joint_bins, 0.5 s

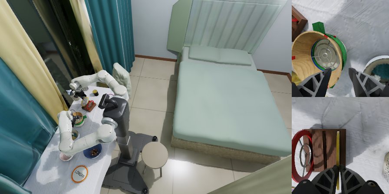R joints 5 -47 -20 -63 20 33 72, 513 -311 132, 0 0 -100, 96 -28 0, 4. L joints 6 -58 1 -91 6 -6 -67, 462 3 157, 13 -29 -95, -40 86 -31, 29. Camera -374 658 1519, 10 -62 -78, -99 -16 0

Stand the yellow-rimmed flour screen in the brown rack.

131 126 117 130 139 125 120 0 128 128 128 128 128 128 128 93
